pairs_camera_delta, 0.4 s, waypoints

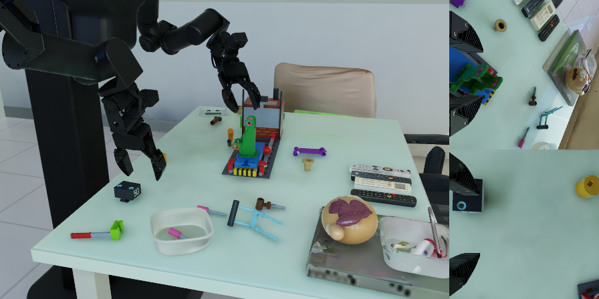R -215 68 1131, 11 78 61, 94 12 -32, 81. L 67 -131 1314, 32 89 -34, -90 17 -40, 62. Camera 556, 0 -93 -37

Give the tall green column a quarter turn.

R: position x=-57 y=+4 z=-9 rotation rx=-1.8 ry=+0.9 rz=+1.6 grip=+1 | L: position x=-16 y=+4 z=-13 rotation rx=-0.3 ry=-20.1 rz=-7.2 grip=+1
